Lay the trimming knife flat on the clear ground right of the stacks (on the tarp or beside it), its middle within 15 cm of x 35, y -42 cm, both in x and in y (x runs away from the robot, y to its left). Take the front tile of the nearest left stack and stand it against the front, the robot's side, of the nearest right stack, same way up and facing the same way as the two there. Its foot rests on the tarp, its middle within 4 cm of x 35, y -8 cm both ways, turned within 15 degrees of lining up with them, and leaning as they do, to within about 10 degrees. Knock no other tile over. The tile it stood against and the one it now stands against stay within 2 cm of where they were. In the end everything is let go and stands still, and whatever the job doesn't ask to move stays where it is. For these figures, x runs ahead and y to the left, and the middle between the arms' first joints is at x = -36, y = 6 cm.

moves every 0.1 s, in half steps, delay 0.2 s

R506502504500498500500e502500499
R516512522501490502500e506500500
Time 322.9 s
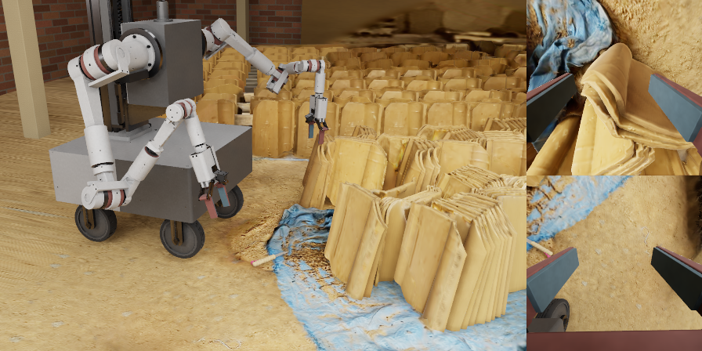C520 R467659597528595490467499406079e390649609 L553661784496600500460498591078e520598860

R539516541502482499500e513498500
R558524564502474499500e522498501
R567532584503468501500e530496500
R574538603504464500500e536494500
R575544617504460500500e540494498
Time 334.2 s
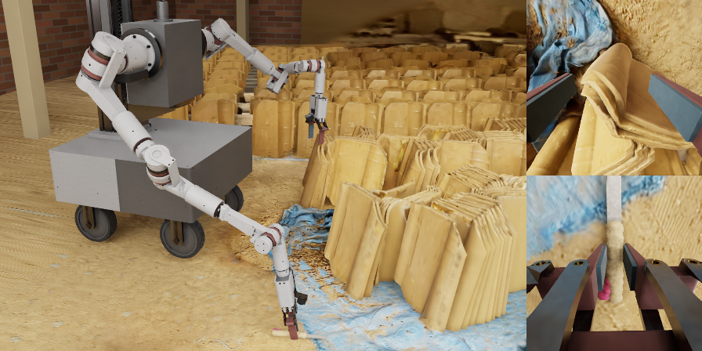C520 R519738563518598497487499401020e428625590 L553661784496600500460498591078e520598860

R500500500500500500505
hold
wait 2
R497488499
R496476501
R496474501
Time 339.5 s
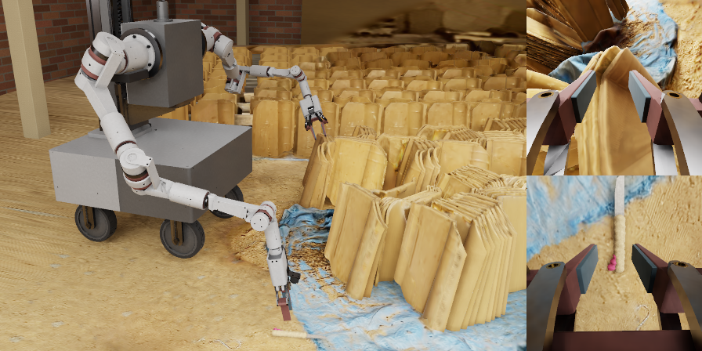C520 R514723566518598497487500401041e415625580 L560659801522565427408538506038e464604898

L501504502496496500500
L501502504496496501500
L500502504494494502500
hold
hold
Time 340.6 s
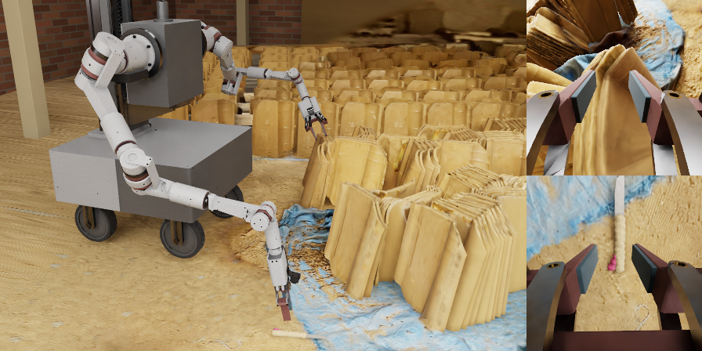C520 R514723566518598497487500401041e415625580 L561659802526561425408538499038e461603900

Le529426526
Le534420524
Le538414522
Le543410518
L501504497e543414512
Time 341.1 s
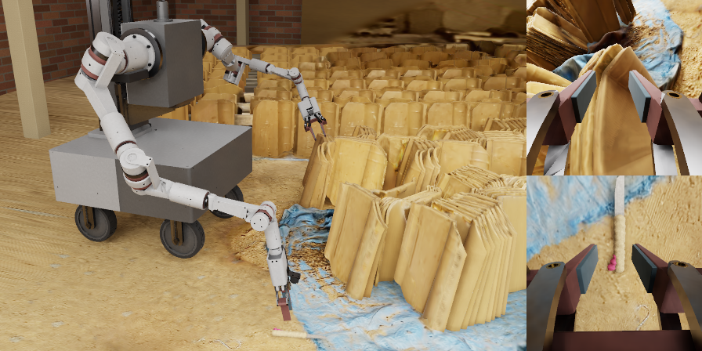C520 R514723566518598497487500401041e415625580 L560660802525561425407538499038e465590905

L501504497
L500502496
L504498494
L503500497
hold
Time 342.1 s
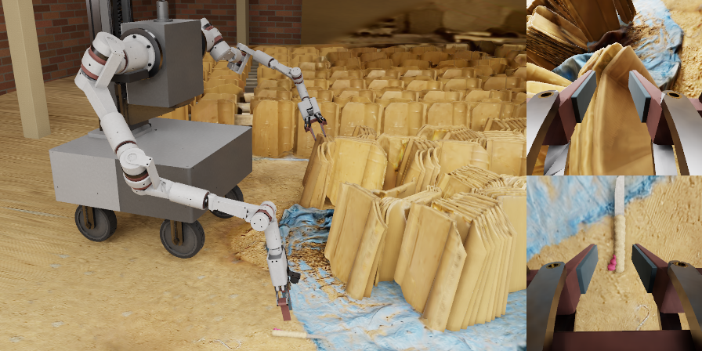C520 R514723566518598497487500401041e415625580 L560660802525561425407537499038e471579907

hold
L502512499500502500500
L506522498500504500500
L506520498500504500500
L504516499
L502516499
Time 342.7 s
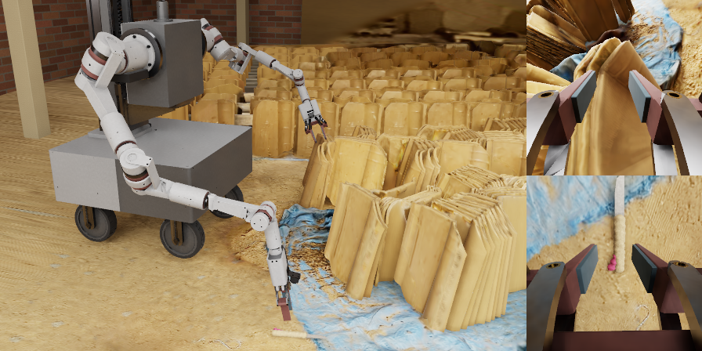C520 R514723566518598497487500401041e415625580 L561663802524561425407538501038e473579906

L500512500
L500508500
L500508500
L500508500
L500508500
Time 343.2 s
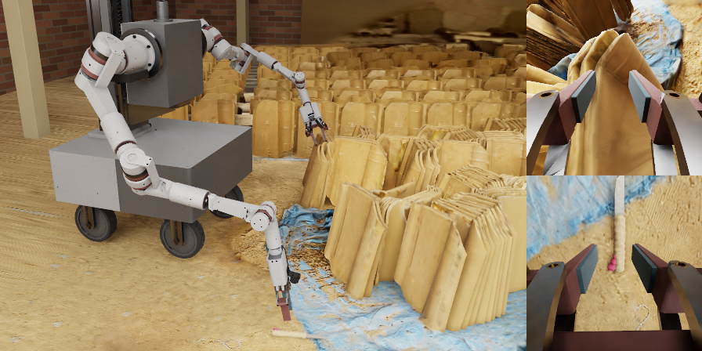C520 R514723566518598497487500401041e415625580 L561666801524561424408538502038e475579905

L500508500
L499506503
L498506501e504492500
L494504500e501492502
L488502502
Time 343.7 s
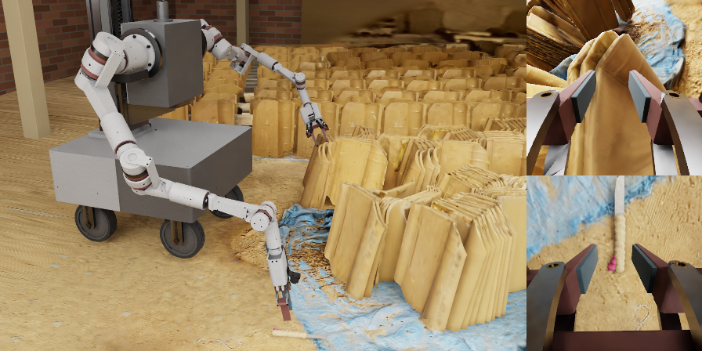C520 R514723566518598497487500401041e415625580 L562666801525560424408540501038e475580905

L480500503500500500500
L475498503499500498500
L471500502497500499500
L469500503497500499500
L482502502
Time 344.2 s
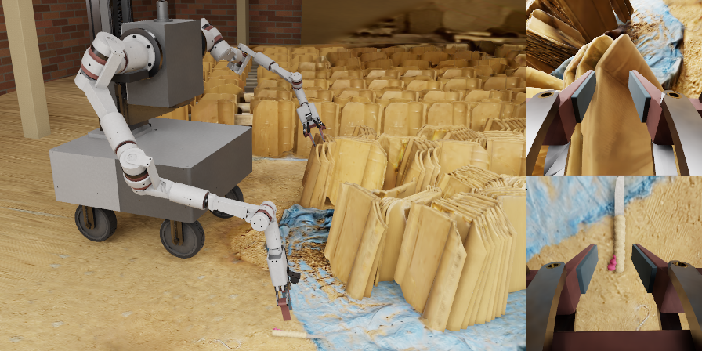C520 R514723566518598497487500401041e415625580 L558665801526559423409542502038e471580906

L481502501
L473500501499500498500
L479502501
L479502501
L473500501497500499500
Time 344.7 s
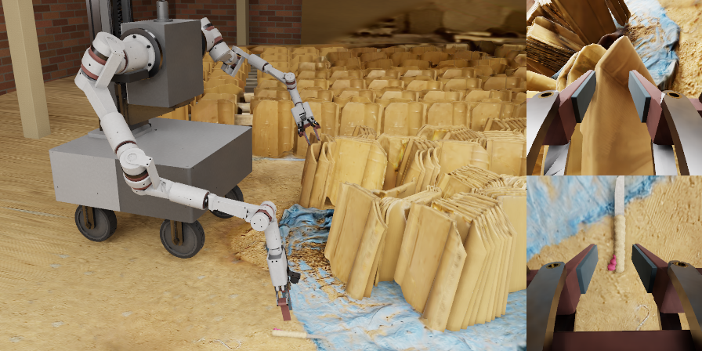C520 R514723566518598497487500401041e415625580 L553664801527558423411545502038e463583908

L480502503
L480502503e482494504
L472500506500500500500e474494505
L478502504
L479504506498500501500
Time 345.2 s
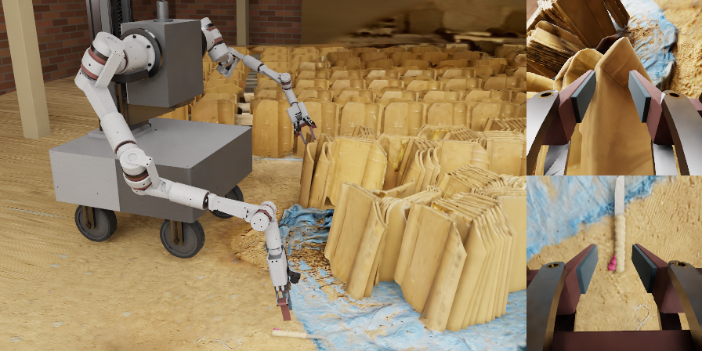C520 R514723566518598497487500401041e415625580 L548664802528556422412547502038e456585908

L473502508497500499500
L479502506
L479504506
L473502508500500500500e471496502
L479504508
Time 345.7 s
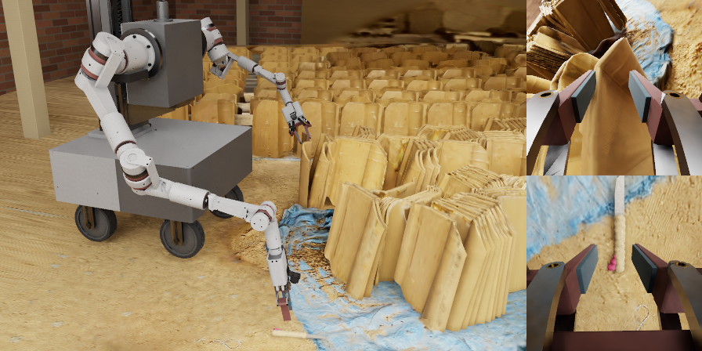C520 R514723566518598497487500401041e415625580 L543663803529555422413549502038e449586909

L479504508498498501500
L475504507497498499500
L479506508
L481504507e486492503
L479504508e486490503
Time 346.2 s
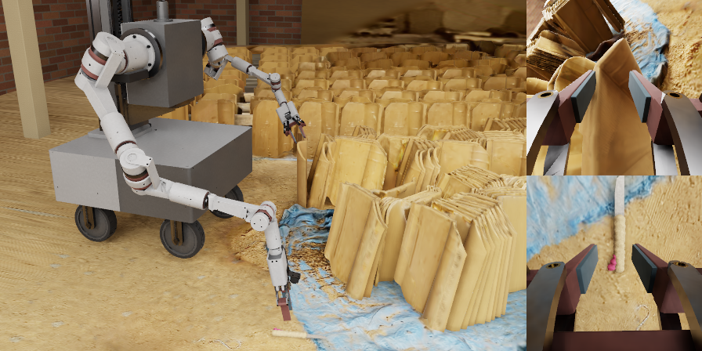C520 R514723566518598497487500401041e415625580 L538663805530553421414551501039e442587909

L479506508
L487504505
L488504507
L486504507
L485506506
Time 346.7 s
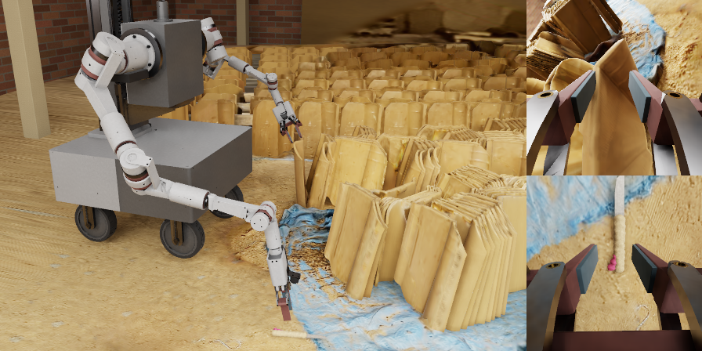C520 R514723566518598497487500401041e415625580 L533663806530553421414551502039e438586909

L487504505
L488504507
L491506505
L497496503e506484504
L499486503e507478506
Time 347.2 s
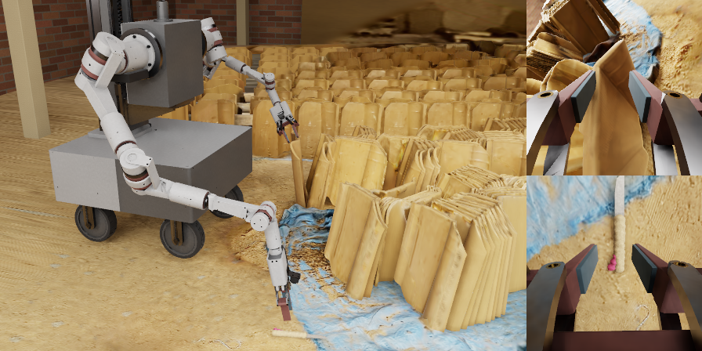C520 R514723566518598497487500401041e415625580 L531663807530553421414551502039e435586909

L499492503
L503496501
L504498499
L501500497
L506498498
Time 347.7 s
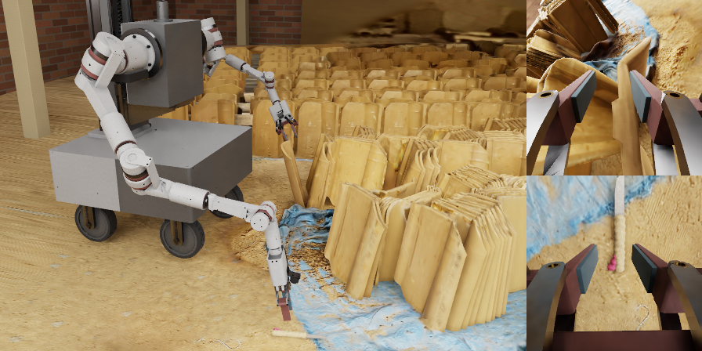C520 R514723566518598497487500401041e415625580 L529663808529555421412547501038e436583910

L504496499e512488504
L504496499e515486505
L504500499
L504498499
hold
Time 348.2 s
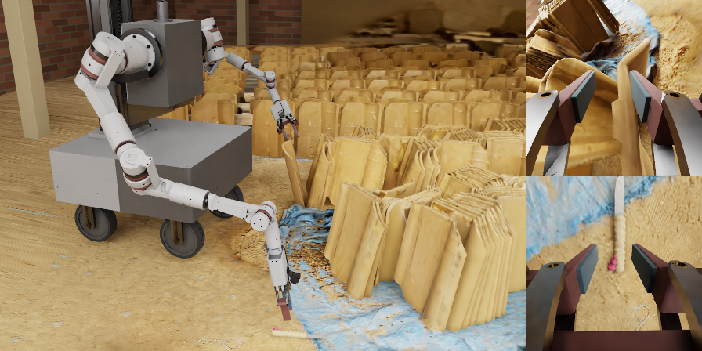C520 R514723566518598497487500401041e415625580 L531662807529555421412548501038e438581910

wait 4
L504508499499502503500
L506518498500500504500
L506516498501498515500
L503512497500500528500
L505508496500500530500
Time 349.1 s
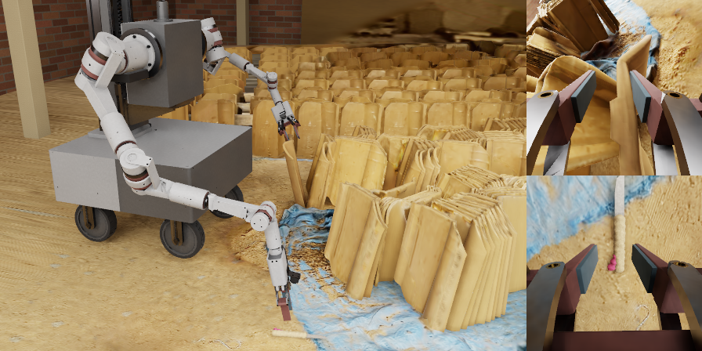C520 R514723566518598497487500401041e415625580 L531665807526556421409542501038e443580910

L505506496501500527500
L504504494501500527500
L503504497500500530500e568472494
L504502499499500515462e541480496
L502504499501500502462
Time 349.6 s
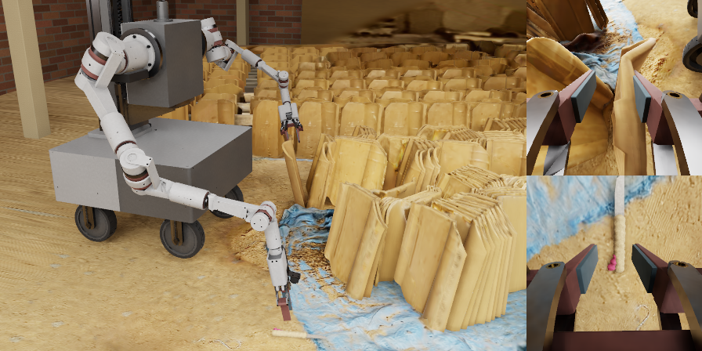C520 R514723566518598497487500401041e415625580 L532666806509561421401515500038e457575910

L498502501500500500475
L498500501500500500492
L500500500501500502493
L500500500501498504493
L496488501
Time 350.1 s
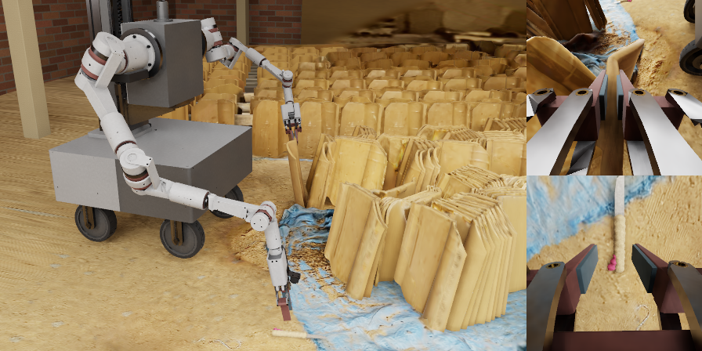C520 R514723566518598497487500401041e415625580 L533666805509561421401516501008e461573910

L494478500501500504493
L494474500501502504493
L493472498503504501493
L495470498
L497470497501506497493
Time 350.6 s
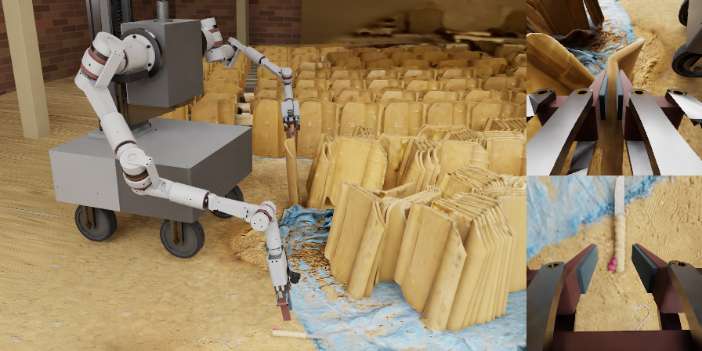C520 R514723566518598497487500401041e415625580 L530663807505564423400508500008e459573910

L499480498
L496482500503502501493
L489476498505504502493
L489472498504506500493
L487474499503506501493
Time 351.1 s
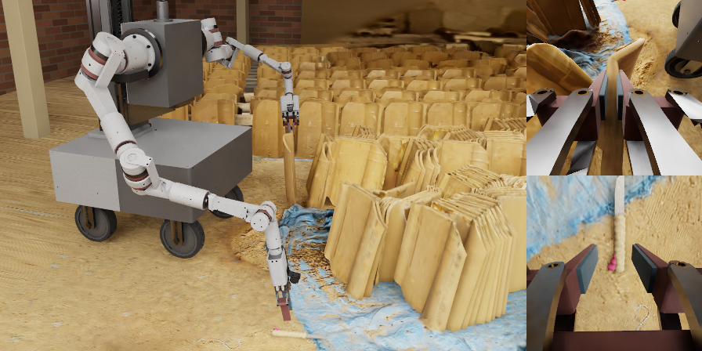C520 R514723566518598497487500401041e415625580 L529657807502566425400507503008e458572911

L489474498503506503493e504484500
L489474498505506502493e507482502
L491482499
L497492499
hold
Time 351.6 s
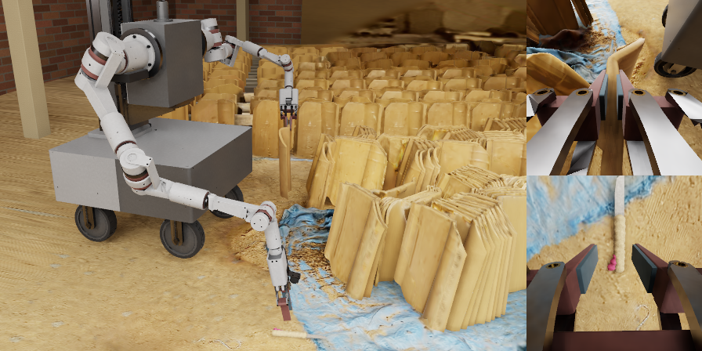C520 R514723566518598497487500401041e415625580 L525651807497568427400503507008e457570911

hold
hold
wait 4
L501500497501502502493e508498499
L505498492505504502493e526492497
L511496483511506502493e546486492
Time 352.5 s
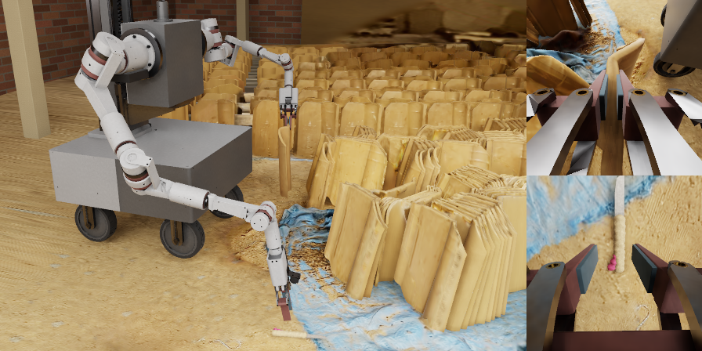C520 R514723566518598497487500401041e415625580 L525651807496568427400504508008e460569910

L512496470516510503493e569482485
L515494454518512504493e589480476
L516492439520514501493e606482465
L513490419519516499493e614490451
L506486400517516500493e622498438
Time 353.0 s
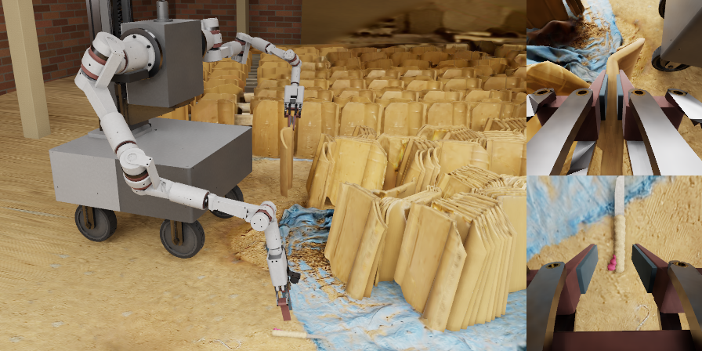C520 R514723566518598497487500401041e415625580 L529649798490578439401499516008e478566904

L498482379515512499493e624510425
L487478362510512498493e619522411
L473472350504510499493e611534402
L462468346498506501493e596544396
L450462346492506503493e582550393
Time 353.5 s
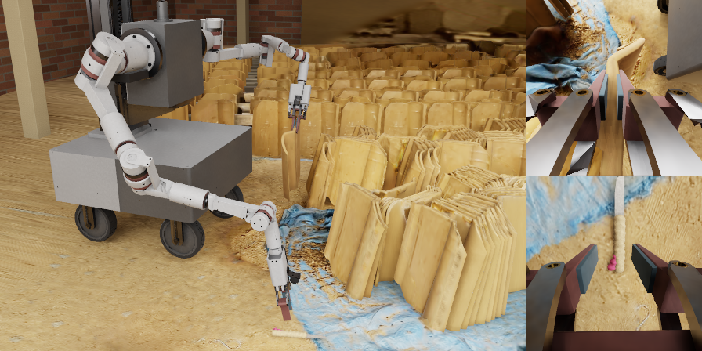C520 R514723566518598497487500401041e415625580 L528644765485585450403498525008e507570885

L442456353491502503493e566554395
L439452369489502506493e551554400
L441452387488502507493e536550412
L449458408488498507493e522544428
L459468434489498506493e514534446
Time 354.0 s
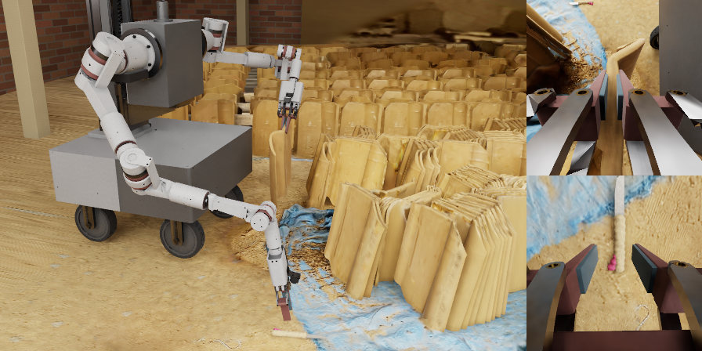C520 R514723566518598497487500401041e415625580 L514632728481580443404496526008e524582861

L476480464495498504493e507520468
L493492486e503506486
L499500496
hold
hold
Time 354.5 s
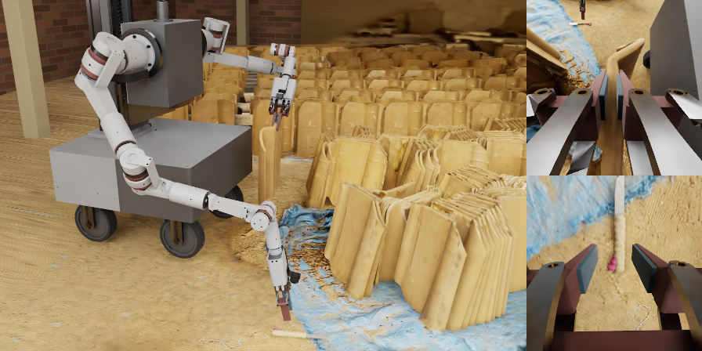C520 R514723566518598497487500401041e415625580 L508628719480577439404495526008e527588851

hold
hold
L507500491501498502493e502500493
L521502471500492504493e509502478
L541508442498486507493e515504458
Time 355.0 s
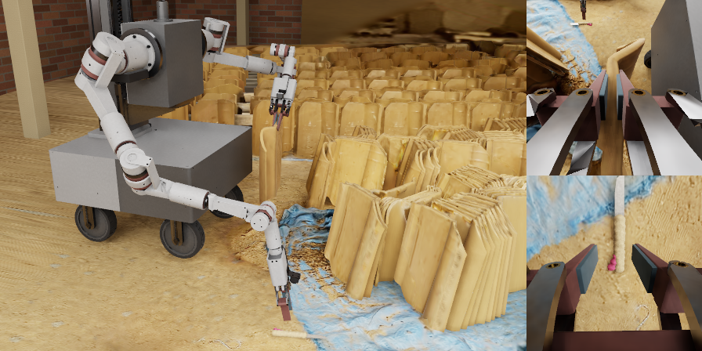C520 R514723566518598497487500401041e415625580 L509628718480577439403494525008e527588849

L557516417499480509493e519504435
L569522398500476511493e523504417
L576528382500472511493e522504403
L580534370500468511493e517502389
L580540364500466511493e511498381
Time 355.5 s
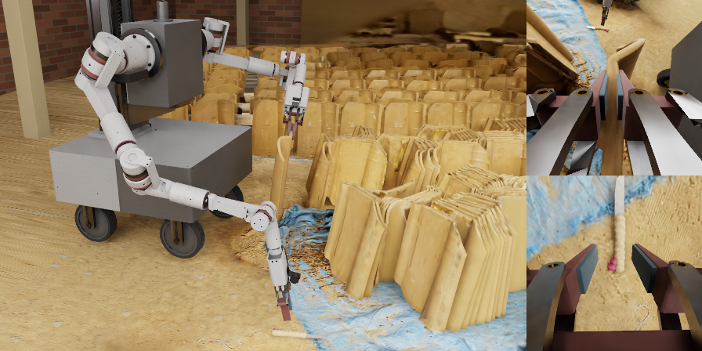C520 R514723566518598497487500401041e415625580 L526633695487575435401486504008e531589831

L579542362500466506493e504496373
L574540364501468504493e497492369
L567536371501468502493e487490373
L562528379497470499493e479488380
L553520389496474495493e474488388
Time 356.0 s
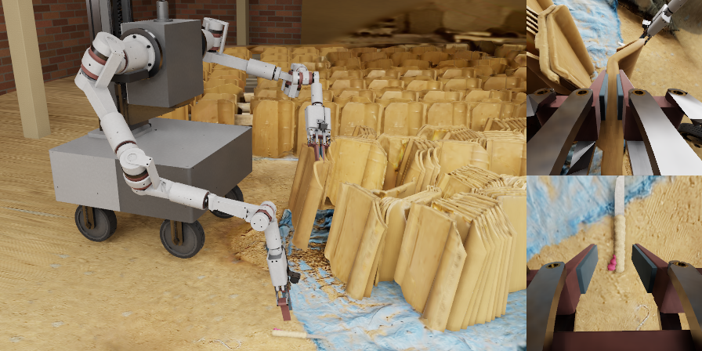C520 R514723566518598497487500401041e415625580 L548644659505574433406482472008e532588800

L545510402495478493493e471488398
L535502417495482493493e470486413
L526496433496484495493e472488429
L518492451496490495493e477492449
L509494471497494497493e487494471
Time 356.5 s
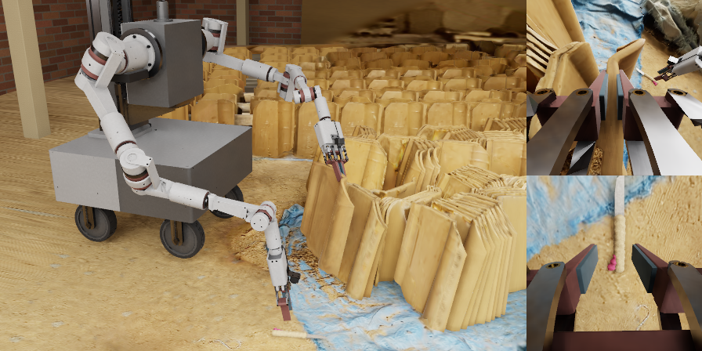C520 R514723566518598497487500401041e415625580 L561647635523571433412485454008e526585776

L503498490e495496487
hold
hold
hold
hold
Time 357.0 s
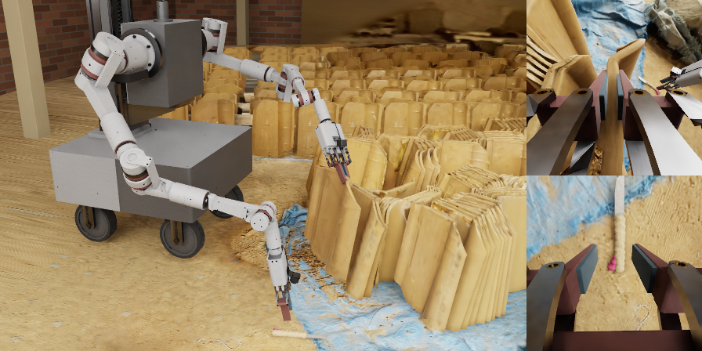C520 R514723566518598497487500401041e415625580 L562646631526569433413485452008e523585770

L508508499
L515518499
L515522501501500502493
L516522503
L517520500499500503493
L516522498
L515524501
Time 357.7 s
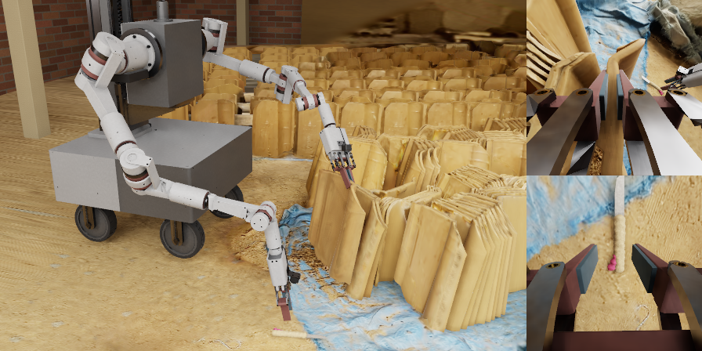C520 R514723566518598497487500401041e415625580 L566651631525569432413484452008e522586769

L515522501499500503493
L515522501
L513522500
L511518500499500503493
L511516500
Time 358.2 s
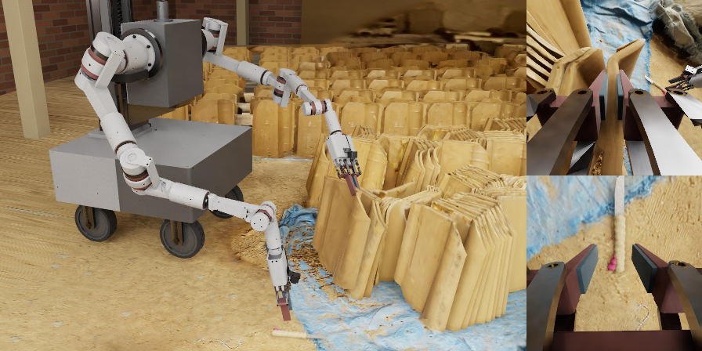C520 R514723566518598497487500401041e415625580 L571658632524569432413483453008e519589767

L510516498
L508514499e495496491
L506514500e497494492
L507512502
L504506500
